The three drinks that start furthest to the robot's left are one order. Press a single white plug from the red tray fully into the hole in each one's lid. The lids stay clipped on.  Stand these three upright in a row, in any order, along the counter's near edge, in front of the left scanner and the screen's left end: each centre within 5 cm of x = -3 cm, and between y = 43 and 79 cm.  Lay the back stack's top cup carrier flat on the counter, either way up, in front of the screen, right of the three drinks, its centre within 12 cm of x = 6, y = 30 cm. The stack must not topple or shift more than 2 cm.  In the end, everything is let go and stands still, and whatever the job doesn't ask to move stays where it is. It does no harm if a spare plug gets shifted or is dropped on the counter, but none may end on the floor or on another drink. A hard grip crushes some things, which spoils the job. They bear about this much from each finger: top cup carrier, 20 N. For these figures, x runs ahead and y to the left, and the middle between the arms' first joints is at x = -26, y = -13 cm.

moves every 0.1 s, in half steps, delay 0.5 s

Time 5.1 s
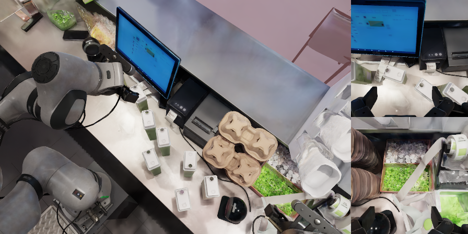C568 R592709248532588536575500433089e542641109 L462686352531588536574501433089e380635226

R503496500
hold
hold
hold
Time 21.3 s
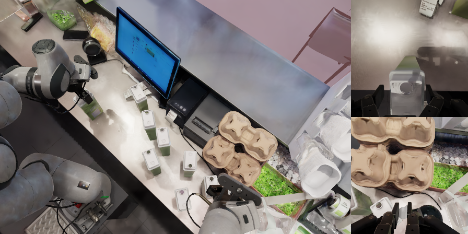C568 R549708269531584543584497446017e555629126 L402738369500600501574501433071e402609266

R507458528511498501490 L507402487
R502472519508498501490 L509388485
R499486508506498501490e517510496 L490392500
R496496501e517512496 L471402518
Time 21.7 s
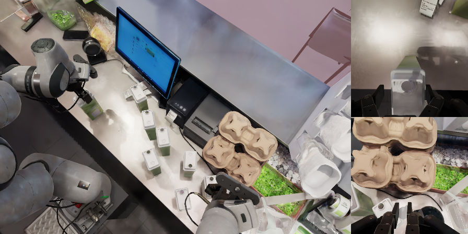C568 R548707270532584545584497446017e556628127 L401737369499600501574501433071e402609265

R496500498 L454428532
R496502495 L443452541
R501502494 L446474538
R502504493 L455488534493500498500
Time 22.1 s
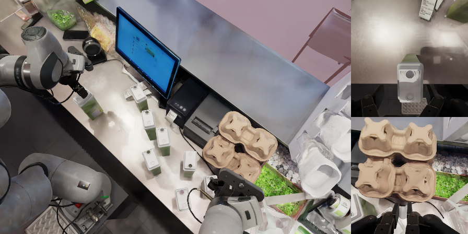C568 R549702274532581549584499446017e558629127 L400721370500600501574501433071e400610259

R502504493 L473496524492500499500
R502504493 L489500514493500498500
R502504493 L499502506493500498500
R503502495e512508498 L507504499493500495500
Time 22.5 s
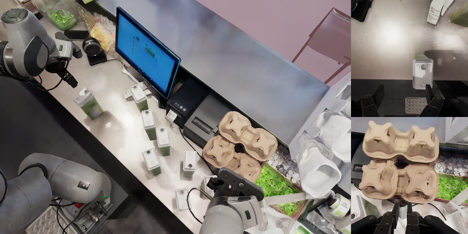C568 R549701275531581550585501447017e559629127 L394711375499600503574503433071e399611257

Re510506500 L509504495495500494500
L511504494495500494500
L512504493495502494500
L512504493495502494500
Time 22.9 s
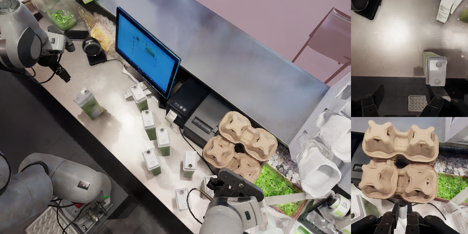C568 R549701274531581550585500447017e559630127 L388710379498600503575503434071e400610262

L509502495496500495500
L505502496
hold
hold
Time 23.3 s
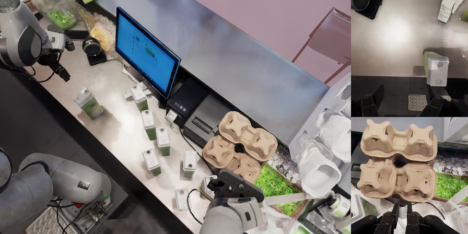C568 R549701273531581550585500447017e560630127 L388710380498600502575503434071e401609263

hold
hold
hold
R503496503e497496503
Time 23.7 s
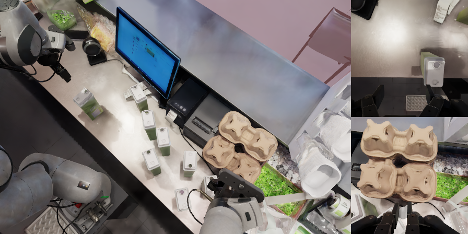C568 R549702273531581550585500447017e560630127 L389710379500600500575500433071e401609264

R512486511499500493490e486486509
R523472522500502484490e469470520
R534452539501502473490e448450534
R541434557500502462490e423430554
R539426574498502453490e399412576
R529424593494500445490e381400604
R508430615492496442490e371398633
R480444637488490440490e366402659
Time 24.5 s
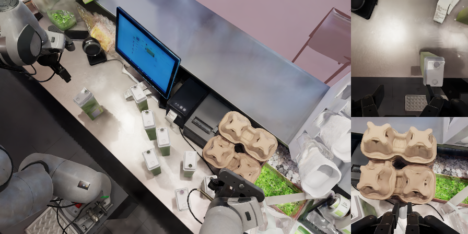C568 R550699275534579551585497447017e558628128 L389710379500600500575500434071e401609264

R446468656485484443490e369412685
R412502674480478450490e378428709
R379542688478472456490e392450729
R350580693475468466490e410472742
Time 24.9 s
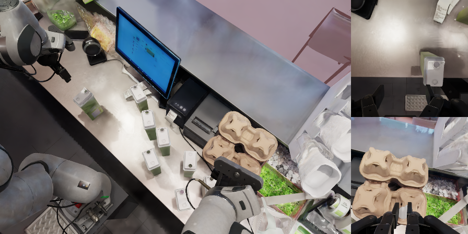C568 R554688282549570552583482447017e550621134 L389710379500600500575500434071e401609264

R388578647479476481490e442488689
R372602644480474491490e458506690
R353616639479472499490e474524693
R316636641478466508490e487542706
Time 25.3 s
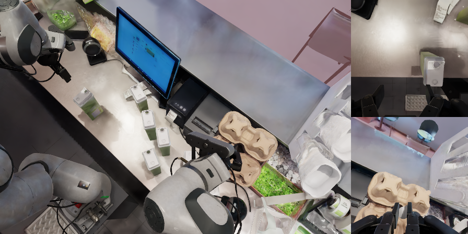C568 R543680304563554556577453457017e532610157 L389710379500600500575500434071e401609264

R355612610481474508490e493538663
R341620605481474518490e509552667
R330616601480474529490e529566669
R314610601480474539490e546582674
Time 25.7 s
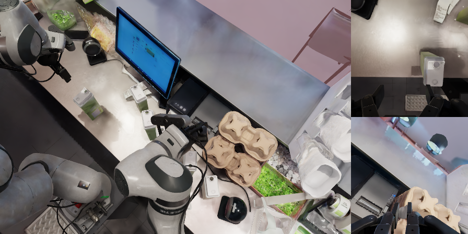C568 R522691323560553560577442473017e523608182 L389710379500600500575500434071e401609264

R314592601482478548490e559596671
R332566600484484557490e573604660
R360534600487490560490e579608642
R390506599489496560490e584608623
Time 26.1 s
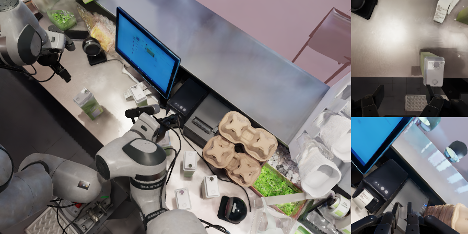C568 R501705335550559563582443488017e522613201 L389710379500600500575500434071e401609264

R420486595491500559490e582602601
R445472588493502555490e577596582
R468468578493504549490e568584566
R483470565494504541490e556570550
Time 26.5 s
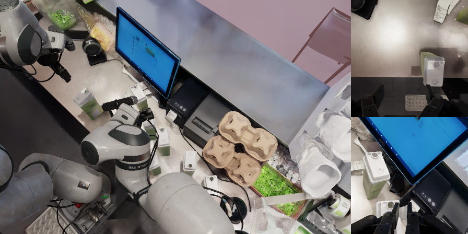C568 R473716345530571564592460501017e527622221 L389710379500600500575500434071e401609264

R492476548495502529490e542554536
R495486532495500519490e530538525
R495490519497498513490
R497492513498496507490
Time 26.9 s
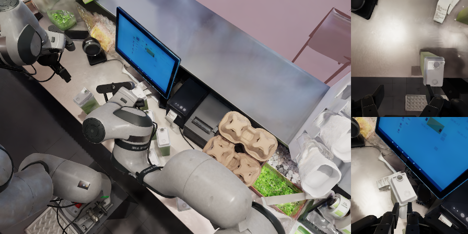C568 R461713358509577563599487502017e536635234 L389710379500600500575500434071e401609264

R500490510498496504490
R503490510
R506488511
R508492509
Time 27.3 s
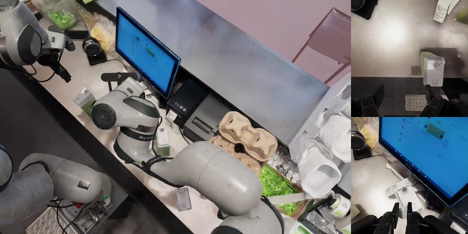C568 R459712363502579562600498499017e541640238 L389710379500600500575500434071e401609264

R505496506
hold
hold
R496502495
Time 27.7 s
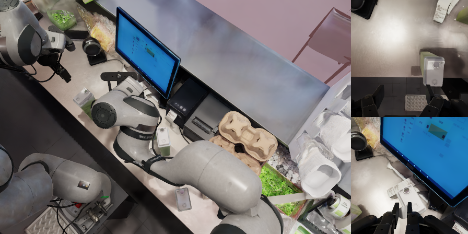C568 R459711363501579562600498500017e541641239 L389710379500600500575500434071e401609264

R497500497
hold
hold
hold
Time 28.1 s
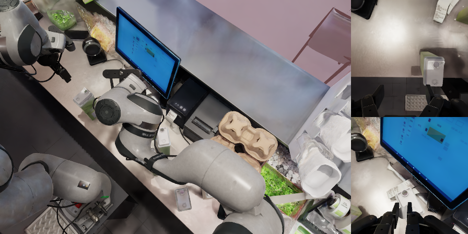C568 R460710365500579562600499501017e542642240 L389710379500600500575500434071e401609264

R500502500
R500504503
R500508513
R499514521
R499524537
R496532549
R494540559
R492542566
R492542566
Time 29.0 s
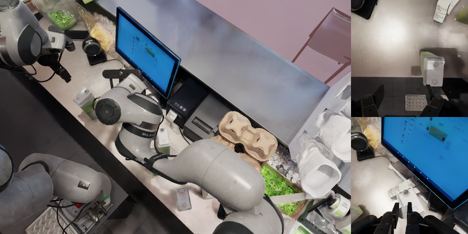C568 R460711365499579561600500501017e542643240 L389710379500600500575500434071e401609264

R492540563
R493536552
R493530542
R495520532
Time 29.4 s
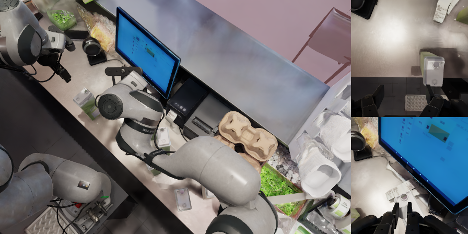C568 R460715370500580560600500501017e540647243 L389710379500600500575500434071e401609264

R496512527
R496504521507500499490
R497500518507500499490
R498498517507500499490
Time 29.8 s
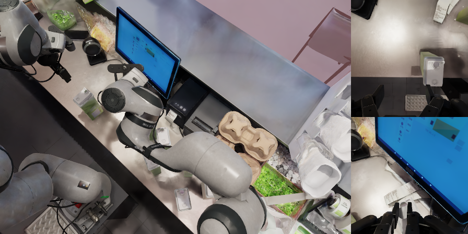C568 R460721375499581559600500501017e538653247 L389710379500600500575500434071e401609264

R498500517507500499490
R500500516507500499490
R497500513
R495500509
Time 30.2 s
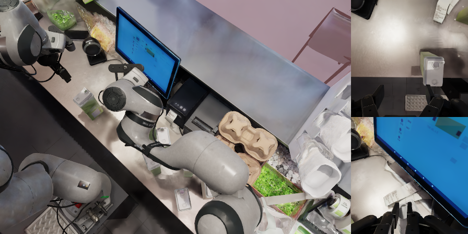C568 R459723377499581559600500501017e536656248 L389710379500600500575500434071e401609264

R495498507
R497498503
hold
hold
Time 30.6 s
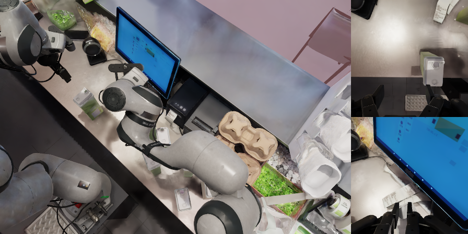C568 R460723378500580560600499501017e536656248 L389710379500600500575500434071e401609264

hold
hold
hold
R502502499
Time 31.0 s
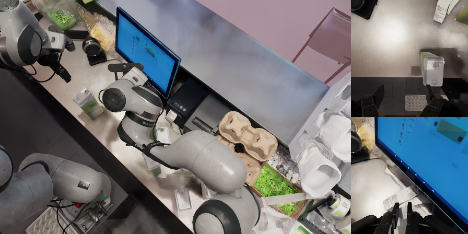C568 R459723379499579561600499502017e536656249 L389710379500600500575500434071e401609264

R502506499
R500508497
R500512497
R497514497
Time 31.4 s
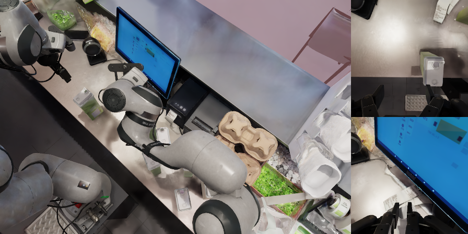C568 R459723379500579562600500501017e536656249 L389710379500600500575500434071e401609264

R497516497
R497518497
R499518496
R499516496
R502516496
R501516494
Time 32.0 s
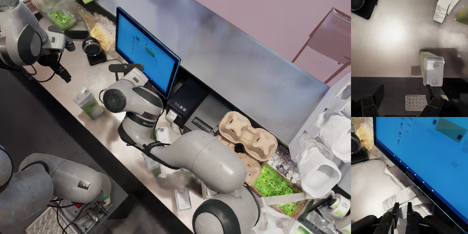C568 R459724380500579562600500501017e535657249 L389710379500600500575500434071e401609264

R501516494
R499512496
R499508496
R499508496
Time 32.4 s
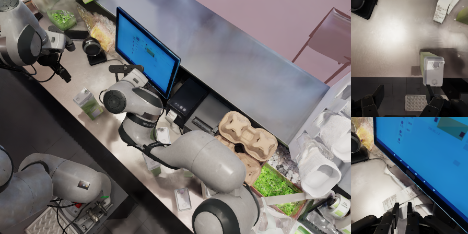C568 R459725380500578562600500501017e535657249 L389710379500600500575500434071e401609264

R499508496
R499508496
R501508494
R502508496
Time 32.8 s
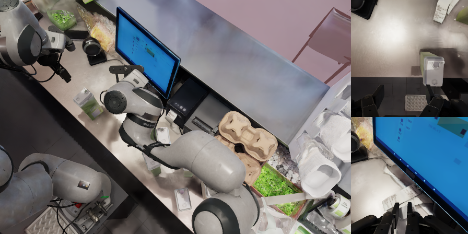C568 R459726380500578562600500501017e535658249 L389710379500600500575500434071e401609264

R502508496
R502502496497500500514
R502498496497500500510
R502496496497500500510
R502492496
R502482496
R502472496
R503456495
R507440492
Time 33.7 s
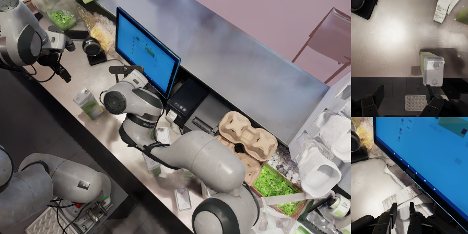C568 R459727379500579562600500501027e535658249 L389710379500600500575500434071e401609264

R521428475
R537420460495500497500
R557420433492498493500
R570424412491498492500
R586432390488498492500
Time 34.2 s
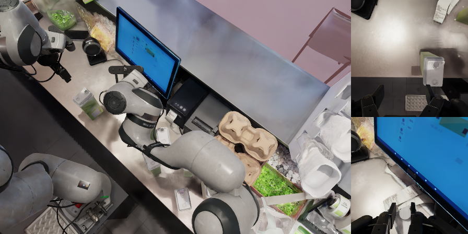C568 R458726379499578562600501501027e536657249 L389710379500600500575500434071e401609264

R595440372487496490500
R602454359484496487500
R607464349484494487500
R609476345483494485500
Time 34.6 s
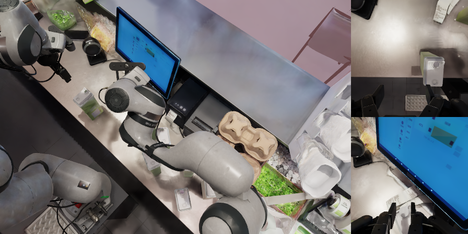C568 R461717377496579562600504501027e540652246 L389710379500600500575500434071e401609264

R608482344483494488500
R606486345483494488500
R603488347483492488500
R601490349484492490500
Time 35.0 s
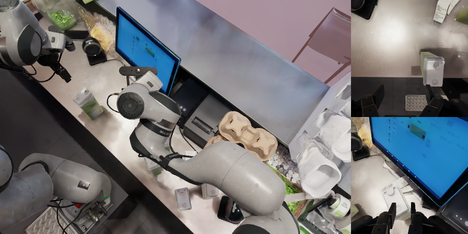C568 R472710362495582557600505500027e553641235 L389710379500600500575500434071e401609264

R600492350484492490500
R602492353484496490500
R601492354484500493500
R599490358485504494500
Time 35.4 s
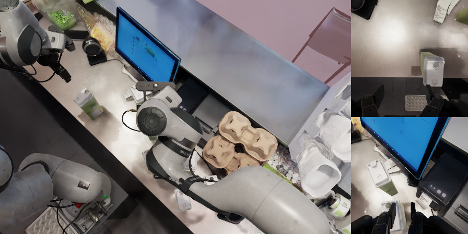C568 R488707342496586550600504500027e565631219 L389710379500600500575500434071e401609264

R599488361487506497500
R601486364489512499500
R604486365490516500500
R607486365494522502500 L501500502
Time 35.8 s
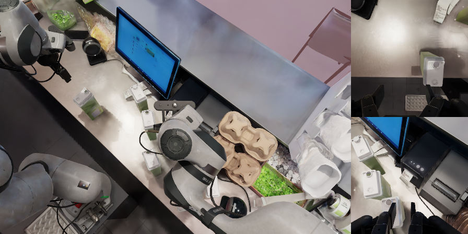C568 R505707320500590544600501498027e577628197 L389710379500600500575500434071e401609264

R608486366495528504500
R609486368497534503500 L507500499500498500500
R608486369498538501500 L513502500500494500500
R607486372498538501500 L524502498500490500500
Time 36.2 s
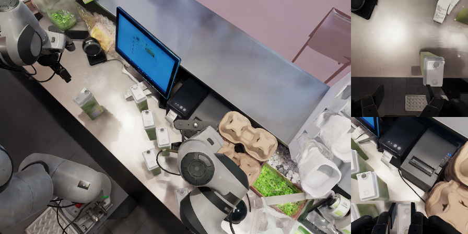C568 R522707303505592539599499490027e585631178 L389710379500600500575500434071e401609264

R606488373498538501500 L534502498500486500500
R611494382500538500500 L547504495500480500500
R615500391502538499500 L557504495502476499500
R622514412506534495500 L572506493500470497500
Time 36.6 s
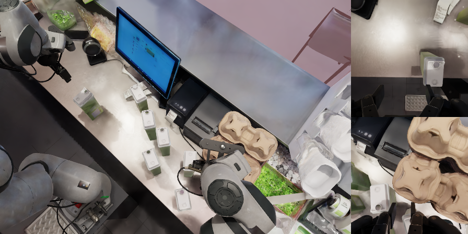C568 R539706286511593536596500473027e590639157 L389710379500600500576500435071e401609264

R628522430509530492500 L583506492500464497500
R627536457511526488500 L598508490501458494500
R624546475512522490500 L606508489501454494500
R616552497514516489500e489546460 L616510488501448494500
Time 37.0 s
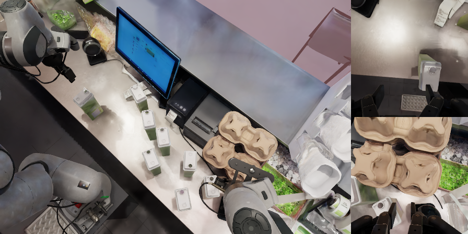C568 R554707272516593533590500456027e589647139 L393711379499600500580501440071e402609264

R608552510516514487500 L622512486501446494500
R600554525517506489500 L625512486501444494500
R592556534517500489500 L628512487501442494500
R582556544517492492500 L628512487501442494500
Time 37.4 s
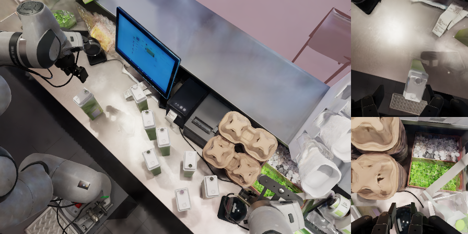C568 R576712263526590534580499440027e584657123 L406712378497600500591502459071e404609263

R577556554515484493500 L626514488499442493500
R566556562515476493500 L623516490499444493500
R558556572512470493500 L619518491498446494500
R550554575511468491500 L611520495498450494500
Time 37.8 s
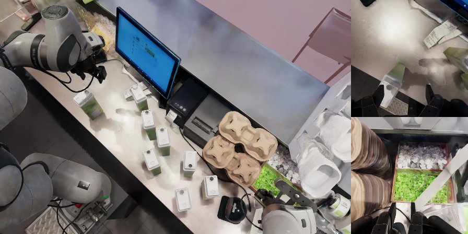C568 R589721265532586539577501436027e584663120 L420714376497600500598503482071e406609263

R548552575509468492500 L604520495496454495500
R546550573509470492500 L594516499495460494500
R548548569509472492500 L588512501495464494500
R547544562508476494500e539536548 L578508504497470493500
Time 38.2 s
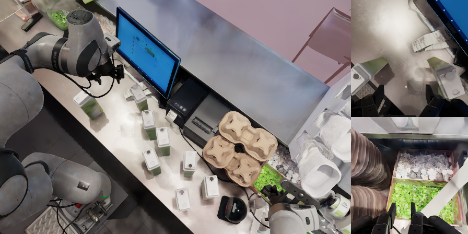C568 R598732272530582549581505441027e587668121 L438715373497600502599502512071e409608263

R547542558508478494500e536528548 L569506506497474493500
R544536552507480492500 L559506506495480494500
R543530547505482491500 L549504507495486494500
R541524541504484492500 L542504507495490494500
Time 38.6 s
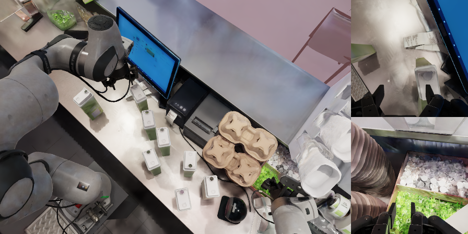C568 R603743282523578558589507454027e594675128 L452717371497600502593502536071e412608265

R539518538505486493500e519508536 L536504507495494494500
R536512532505488493500e515500531 L532502508495496494500
R535508528504490492500 L531502506495498494500
R532502520502492490500 L528502506495498494500
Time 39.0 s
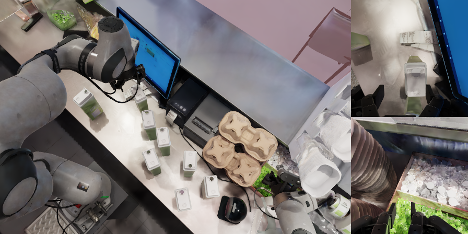C568 R606751289518577562592509462027e599679134 L457718371497600502589501546071e414608267

R529496517502492490500 L528502506495500494500
R527492511502494490500 L528502506495500494500
R526490510501494492500e503486510 L524502504
R525488508501496492500e502486509 L515502503
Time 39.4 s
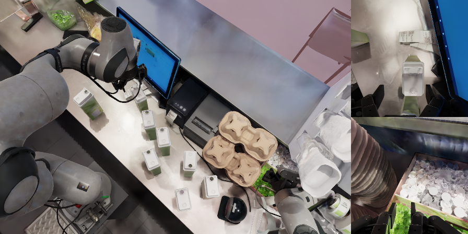C568 R607755292515576564593511466027e601681138 L458718371497600502588501548071e414608268

R525488508501496492500 L507502502
R525488505501496492500
R522490505499496493500
R515492503499498493500 L497498497
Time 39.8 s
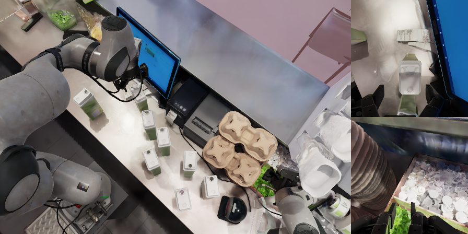C568 R608757294514575564594510467027e602682139 L460718371499600501587500549071e415608269

R508494501 L496496495
R503494500 L496498495
R502494499 L495498497
R500496497 L495498497
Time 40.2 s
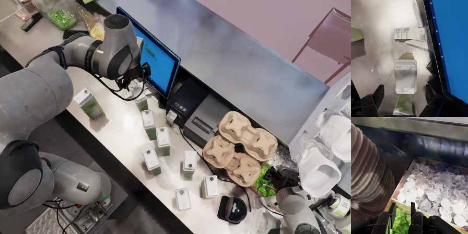C568 R610756294515574565594509469027e602681140 L462719372500600500587500549071e415607271

L495498497
L495498497
R496502498 L495498497
R496500498 L496496498
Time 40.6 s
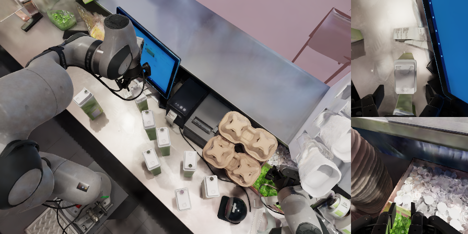C568 R611756295516574565595507469027e603681140 L462719372500600500588500548071e415607271

R496500498 L496496498
R496500498 L496498498
hold
hold
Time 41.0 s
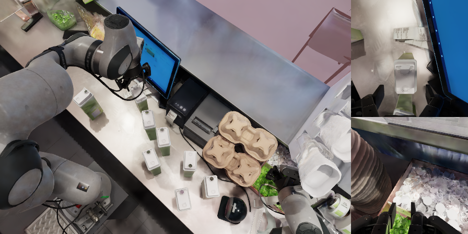C568 R612755295516574565595506469027e603680141 L462719372500600500588500548071e415607271

hold
hold
hold
R503502500 L499506498
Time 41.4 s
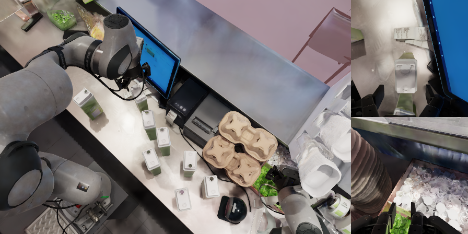C568 R611755295516574565595506469027e603680141 L462718372500600500588500548071e415607271

R503504503 L499508498
R505506509 L500518500
R507510515 L501528502
R510514525e512502531 L503542503
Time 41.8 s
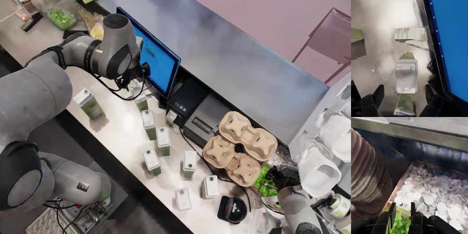C568 R611755295516574565595507469027e603680141 L462718372500600500587500548071e415607271

R513520536e518504542 L505556506
R516528541 L506570511
R515534544 L507578512
R516536539 L510578512
R514536533 L510574512
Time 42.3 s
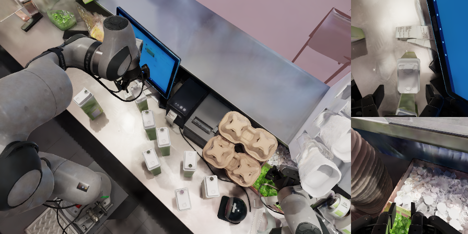C568 R611755295516574565595507469027e603680142 L461720370500600499587501548071e415607271

R509532527e512512534 L510564512
R506528523e511510530 L511554514
R505524519 L511540514
R505520516 L511530514
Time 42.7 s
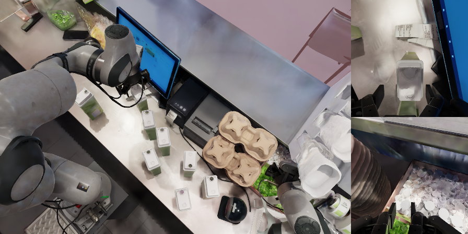C568 R613759299517575564595506468027e605680146 L461729370500600499587501549071e417607274

R506514513 L510520512
R504512512 L510514512
R503512513 L509512511
R502512512 L509510511
